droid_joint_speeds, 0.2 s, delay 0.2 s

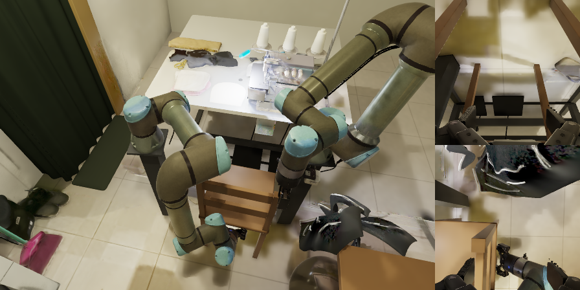R joints 217 -103 130 -117 -90 46, -318 -186 140, -1 0 -100, -99 15 1, 87. L joints -61 -15 94 -131 -64 -150, -238 -40 -347, 69 -11 -71, 16 99 0, 88. Camera -765 -1 959, 63 5 -78, 8 -100 0

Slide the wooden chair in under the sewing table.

[0.00, 0.00, 0.00, 0.00, 0.00, 0.00, 0.00, 0.02, 0.00, 0.04, -0.04, 0.01, 0.02, 0.00]
